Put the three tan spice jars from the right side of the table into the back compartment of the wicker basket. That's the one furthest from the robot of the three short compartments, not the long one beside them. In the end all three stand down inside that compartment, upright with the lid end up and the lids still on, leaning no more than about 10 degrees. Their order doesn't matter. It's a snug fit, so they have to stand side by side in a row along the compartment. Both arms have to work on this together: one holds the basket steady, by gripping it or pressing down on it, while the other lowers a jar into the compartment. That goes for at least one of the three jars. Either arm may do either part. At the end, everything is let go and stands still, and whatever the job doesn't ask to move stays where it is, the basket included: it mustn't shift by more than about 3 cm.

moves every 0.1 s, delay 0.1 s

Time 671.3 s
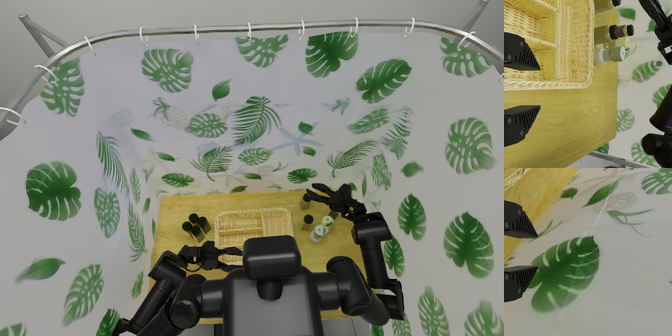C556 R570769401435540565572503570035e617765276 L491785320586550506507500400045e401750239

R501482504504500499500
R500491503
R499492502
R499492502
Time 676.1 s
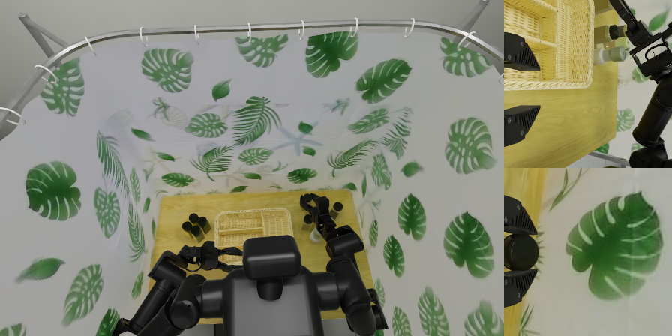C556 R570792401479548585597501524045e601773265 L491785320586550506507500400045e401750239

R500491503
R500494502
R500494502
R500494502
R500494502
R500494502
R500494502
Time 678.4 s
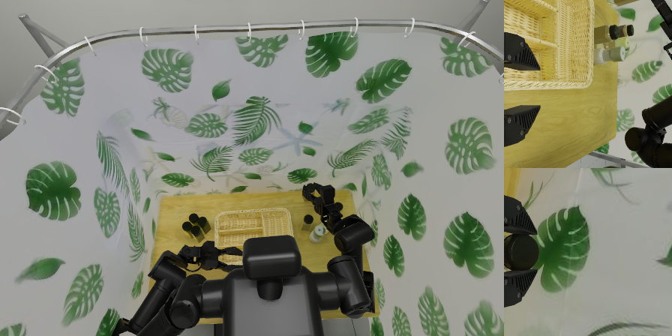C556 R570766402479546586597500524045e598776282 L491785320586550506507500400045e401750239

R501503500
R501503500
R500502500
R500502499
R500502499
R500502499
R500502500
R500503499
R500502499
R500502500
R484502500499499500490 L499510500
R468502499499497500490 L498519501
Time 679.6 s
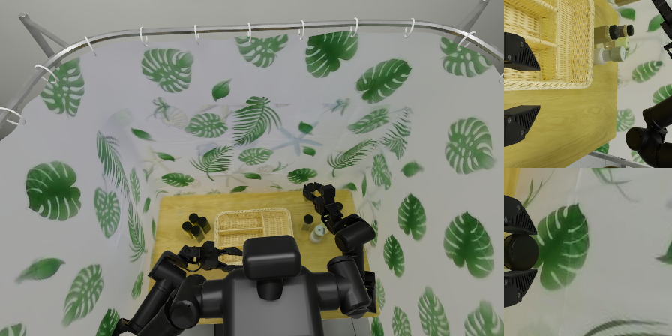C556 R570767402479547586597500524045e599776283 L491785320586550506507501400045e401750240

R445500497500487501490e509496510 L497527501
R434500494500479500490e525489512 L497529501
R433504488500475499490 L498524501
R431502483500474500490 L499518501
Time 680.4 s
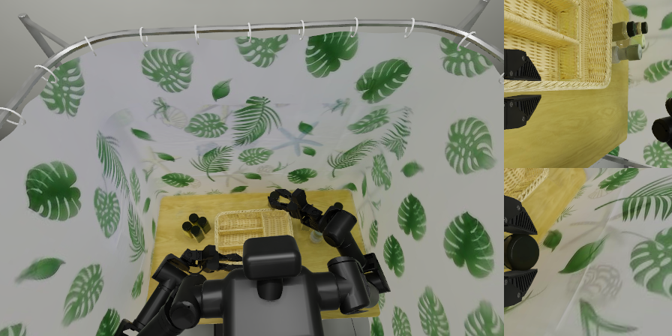C556 R521767388434546560568501574045e611769294 L490798320586550506507500400016e402752240

R445504461499474499490
R443503467500475500490
R439503480500475500490
R435503490500474499490 L500500500500500500504
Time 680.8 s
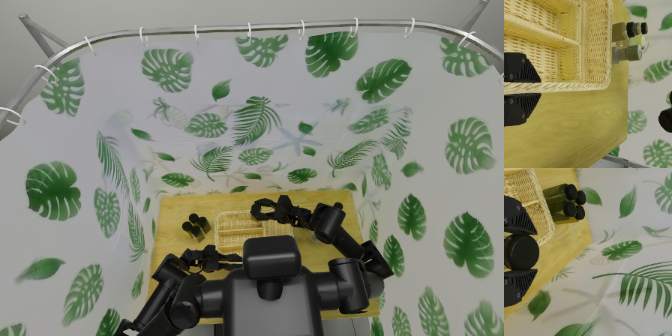C556 R499768373417546532537501593045e613764305 L490798321586550506507500400013e402752241

R434505498501480499490
R432507498501486500490
R444523494500492500490
R458535495499497500490
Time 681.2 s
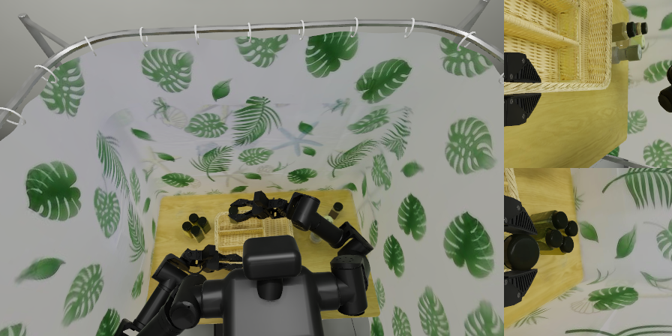C556 R470771371412546511512499599045e599763321 L490798321586550506507500400013e402752241

R479543495
R492540495
R500533497
R501526497
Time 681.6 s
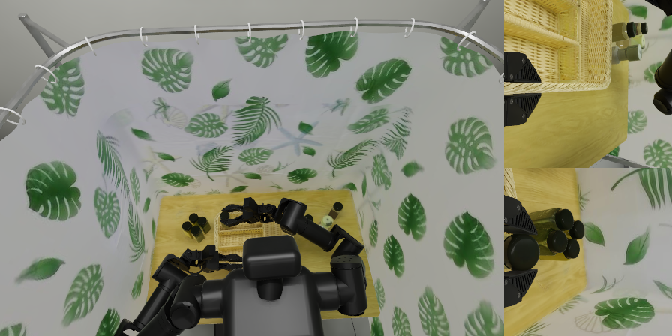C556 R465785370412546510511500599045e595766320 L490798321586550506507500400013e402752241

R500514497
R500507497
R500503498
R500503498
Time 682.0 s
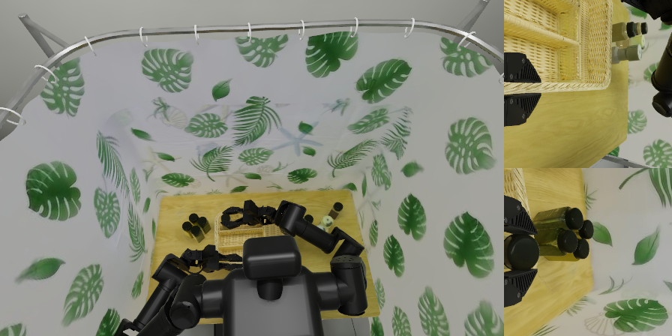C556 R465788370412546510511501599045e595766319 L490798321586550506507500400013e402752241

R500502498
hold
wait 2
R500501500500500500518
R500500500500500500518
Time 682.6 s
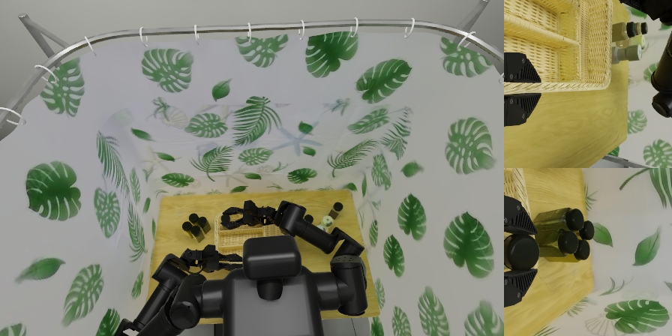C556 R465788369412546510511501599045e595766319 L490798321586550506507500400013e402752241

R506488499500500500515
R511477499500500500507
R529470509501503500500
R545470517501506499500
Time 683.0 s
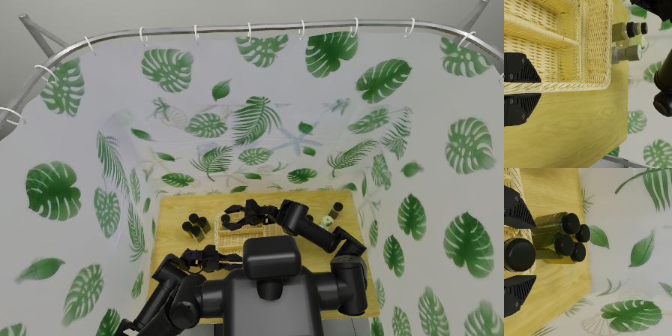C556 R470781369412546509511501599061e600765318 L490798321586550506507500400013e402752241

R559482526501515498500
R563492529501521498500
R565499528499523498500
R565499529499524498500
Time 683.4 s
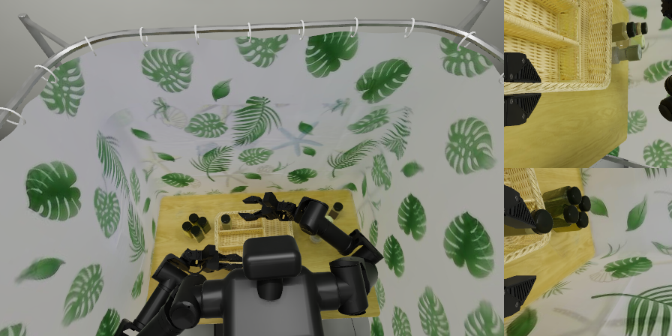C556 R494776381418548532537500593061e610764310 L490798321586550506507500400013e402752241

R567500525499525498500e509509462
R568500521498525499500e503511461
R569501514498525499500
R571501510499525499500
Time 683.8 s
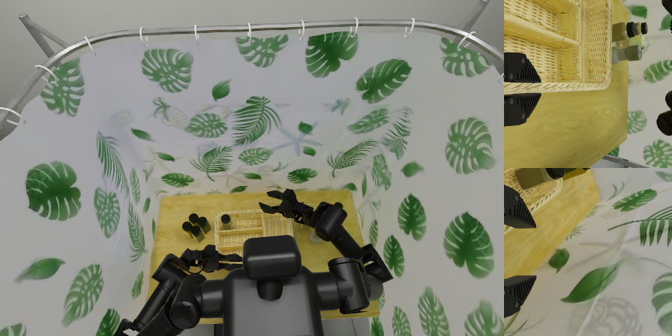C556 R521775391436550558567500574061e613766296 L490798321586550506507500400013e402752241

R571502503498525499500
R571504500498525499500
R571503496498524499500
R571504493498525499500
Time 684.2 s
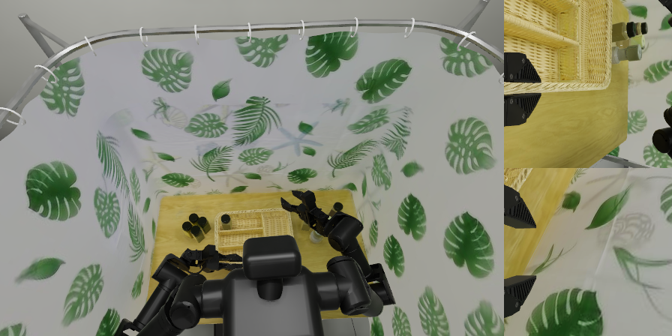C556 R546776393457552574586500550061e611770282 L490798321586550506507500400013e402752241

R571503491498525500500
R570504487498524500500e487502469
R572504485498525500500e490500472
R571505484498525500500
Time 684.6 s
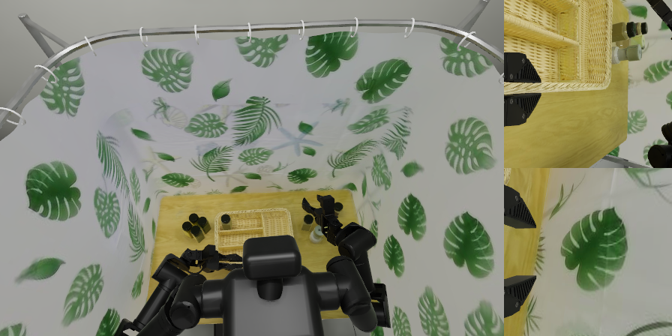C556 R575777390485554583598500517061e605772269 L490798321586550506507500400013e402752241

R565504484498521500500
R559504483498516500500e505491478
R548503486499509499500e520482475
R539506488498504499500
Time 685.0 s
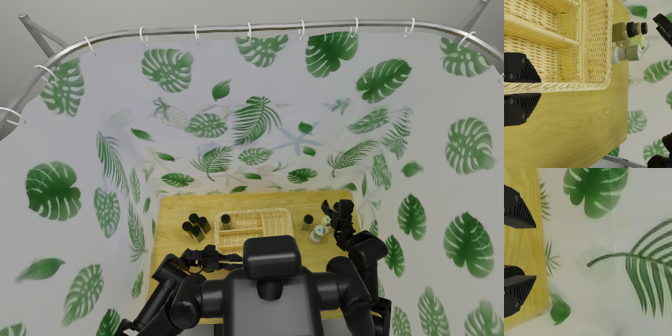C556 R601777384507555583600501491061e603770259 L490798321586550506507500400013e402752241

R521504492
R509502497e505495494
R501501499e504497496
R502502499
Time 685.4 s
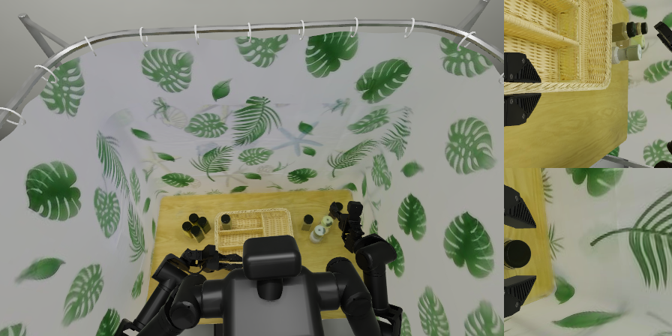C556 R606778383508556582599501489061e607767255 L490798321586550506507500400013e402752241

R501502499
R501502499
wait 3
R502511506
R503521513
R500529513
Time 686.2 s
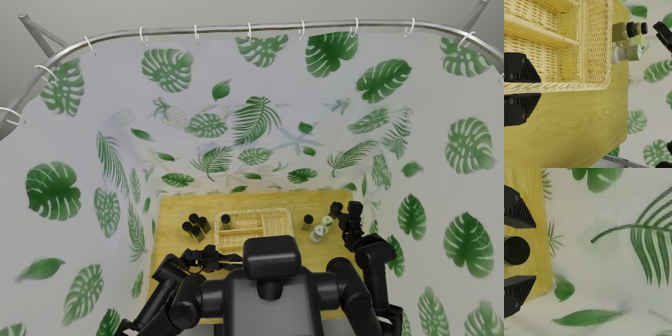C556 R608781385509556583599500489061e608766255 L490798321586550506507500400013e402752241

R499531512
R498526507
R498520503
R498510501500500500468
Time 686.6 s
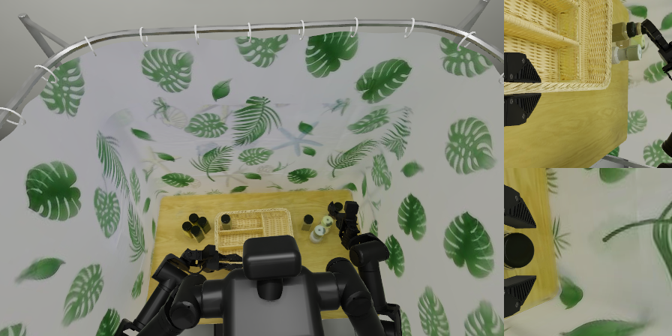C556 R608791389509556583599501489061e609766255 L490798321586550506507500400013e402752241

R499505500500500500468
R499502500500499500475
R499503498499499500483
R499502498499500500483
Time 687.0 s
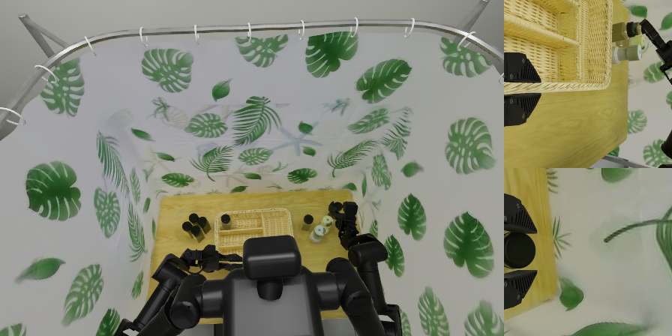C556 R608791389509555583599500489048e609766254 L490798321586550506507500400013e402752241

R500500498499500500483
R500495499
R500490499
R500492501
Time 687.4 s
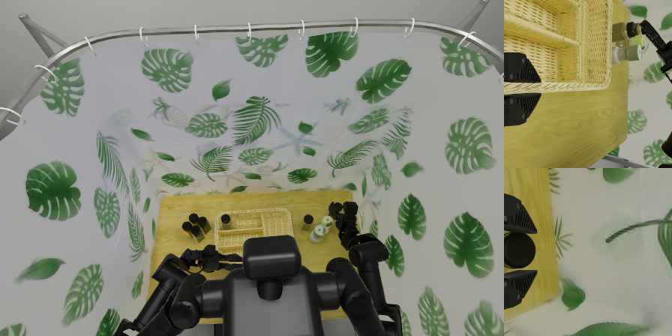C556 R607791388508557582599501490048e609766255 L490798321586550506507500400013e402752241

R501493503
R501496502
R501497501
R501497501
R500497501
R500497501
R500497501
R500497501
R500497501
R500498501
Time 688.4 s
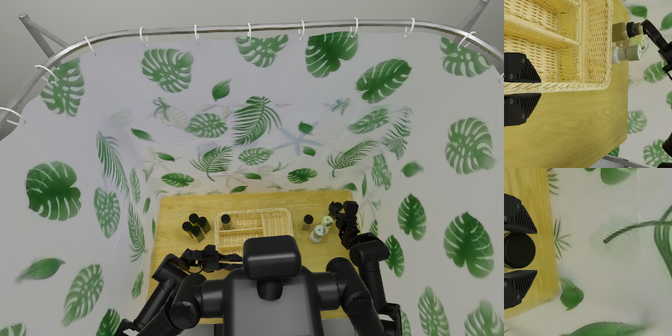C556 R607789389508556582599500490048e609766255 L490798321586550506507500400013e402752241

R501498501
hold
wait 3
R500504500
R500508500
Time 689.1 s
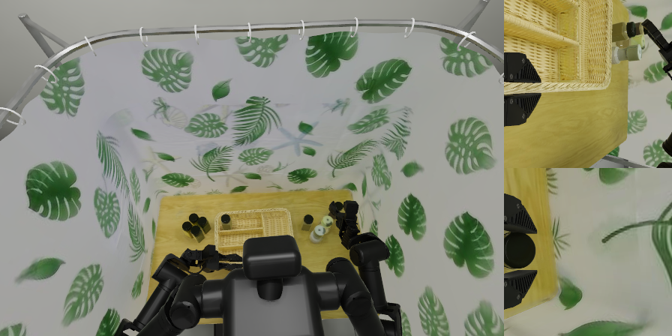C556 R608788389509555583599500489048e609766255 L490798321586550506507500400013e402752241

R499510499
R498510498
R499506499499500500514
R499504499499500500512
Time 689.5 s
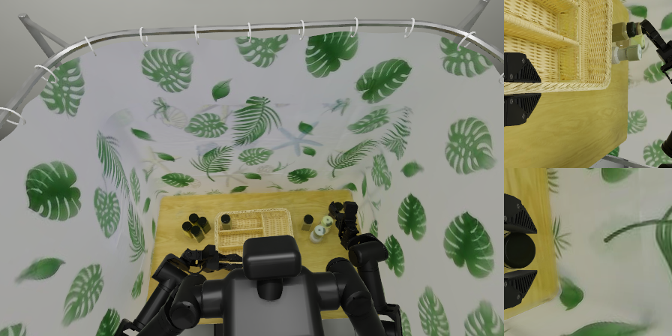C556 R608791389509556583599500489048e607767255 L490798321586550506507500400013e402752241

R500503498498508501510
R499503496496516501500
R494502499497517502500
R494500503498516503500e474519526
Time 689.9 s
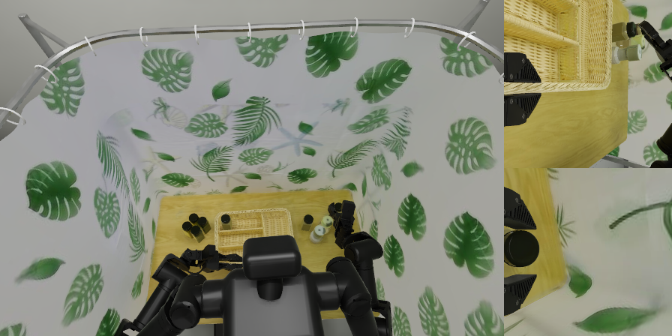C556 R609792388522559578597499474058e603771259 L490798321586550506507500400013e402752241

R495501503499508502472e493507515
R496502502499501501472
R498504499499500500478
R498505499499500501487e511495497
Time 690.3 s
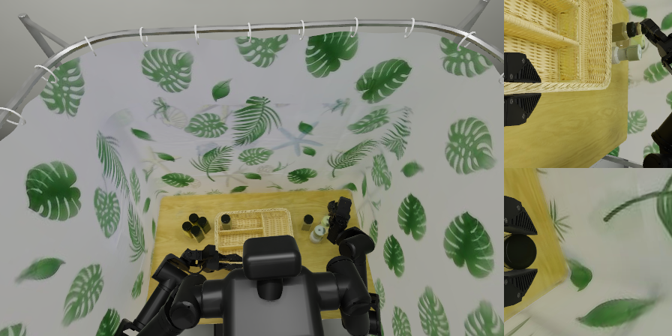C556 R608791389529559575593500464044e598774264 L490798321586550506507500400013e402752241

R498504499499500501487e514494497
R500502498498499500487
R500497498
R500493498
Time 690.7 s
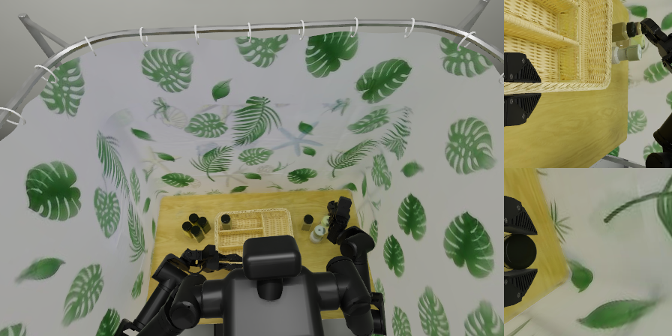C556 R608790388528561574593500464044e601773265 L490798321586550506507500400013e402752241

R500494500
R500496501e506497499
Re506497498
R500502499
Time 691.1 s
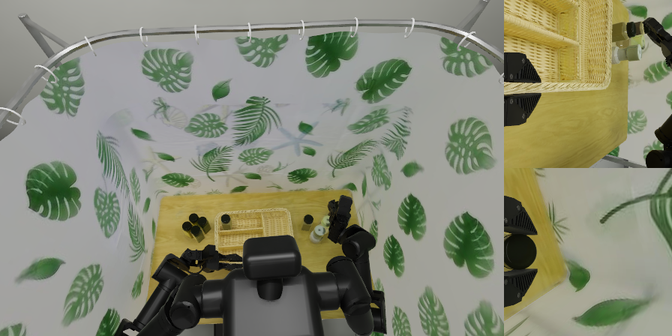C556 R608788389528560575593500464044e602773266 L490798321586550506507500400013e402752241

R500504499
R500504499
R500503499
R499503499
R499503499
R499503499
R499503499
R499503499
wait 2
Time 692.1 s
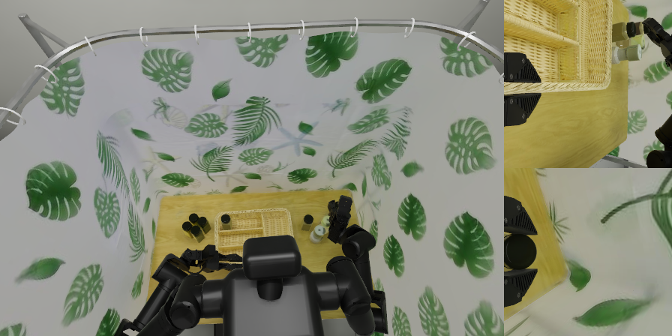C556 R608789388528561574593500464044e603773267 L490798321586550506507500400013e402752241

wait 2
R500487500
R500473500
R500452504
R497441506
